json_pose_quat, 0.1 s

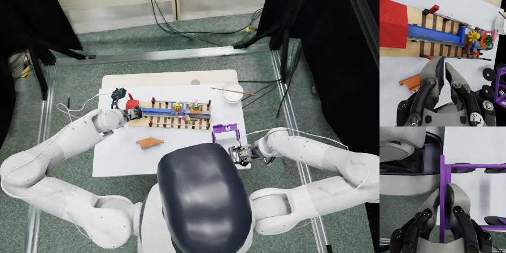R 225 -188 151, -9 66 -75, 100 9 -4, 6. L 470 215 185, 49 -45 -75, 4 -84 54, 0. Camera 9 16 1235, 33 -2 -94, -5 -100 0
{"right": {"position": [0.225, -0.188, 0.151], "rotation": [0.272, -0.636, -0.686, -0.226], "gripper": 0.006}, "left": {"position": [0.470, 0.215, 0.185], "rotation": [0.265, 0.930, 0.090, 0.239], "gripper": 0.000}}

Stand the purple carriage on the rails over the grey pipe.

{"right": {"position": [0.234, -0.179, 0.174], "rotation": [0.248, -0.670, -0.663, -0.224], "gripper": 0.000}, "left": {"position": [0.474, 0.196, 0.161], "rotation": [0.298, 0.924, 0.103, 0.217]}}
